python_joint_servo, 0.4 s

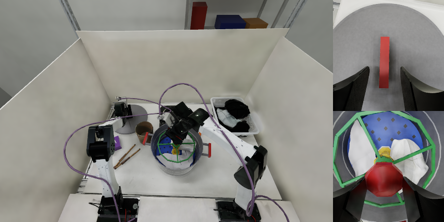R joints 43 109 110 -64 -12 -22, 298 6 217, 18 46 -87, 93 -37 0, 56. L joints 6 124 83 10 -4 -2, 577 380 82, 84 17 -52, 19 -98 0, 49. Camera -75 35 873, 65 4 -76, 3 -100 -2
right.servo_j([0.758, 1.894, 1.914, -1.112, -0.207, -0.388])
right.gripper.move(0.056)
left.servo_j([0.100, 2.159, 1.446, 0.169, -0.075, -0.042])
left.gripper.move(0.049)

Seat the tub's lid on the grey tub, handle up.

right.servo_j([0.771, 1.929, 1.948, -1.140, -0.183, -0.359])
right.gripper.move(0.039)
left.servo_j([0.103, 2.212, 1.501, 0.168, -0.063, -0.032])
left.gripper.move(0.050)
